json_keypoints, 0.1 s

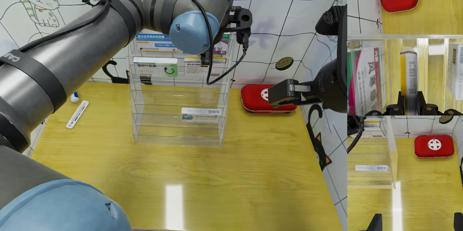R 371 -220 416, 49 2 -87, 1 -100 -2, 88. L 635 -65 305, 30 -1 -95, -95 4 -30, 18. Camera 77 -5 747, 62 4 -79, 4 -100 -2
{"right": {"points": [312.1, -221.9, 520.5, 371.1, -165.9, 417.1, 371.7, -273.5, 415.3]}, "left": {"points": [599.8, -63.9, 419.8, 617.3, -63.9, 299.6, 653.5, -65.3, 310.9]}}

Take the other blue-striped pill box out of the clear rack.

{"right": {"points": [312.1, -221.9, 520.5, 371.2, -185.9, 416.8, 371.6, -253.5, 415.6]}, "left": {"points": [595.5, -64.0, 442.5, 613.5, -63.9, 322.4, 648.8, -65.2, 333.4]}}
